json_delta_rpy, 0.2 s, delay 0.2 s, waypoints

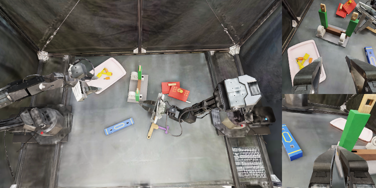R 82 9 66, 38 91 -16, 91 -34 24, 0. L 138 201 199, 25 -73 -64, -95 -32 -1, 49. Camera -171 24 869, 35 -2 -94, -4 -100 1

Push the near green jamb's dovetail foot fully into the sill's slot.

{"right": {"position": {"x": 20.0, "y": 3.7, "z": -6.6}, "rotation": {"roll": -0.6, "pitch": 0.0, "yaw": -0.2}}, "left": {"position": {"x": -0.1, "y": 0.0, "z": 0.2}, "rotation": {"roll": 0.0, "pitch": 0.0, "yaw": 0.2}, "grip": 0.81}}
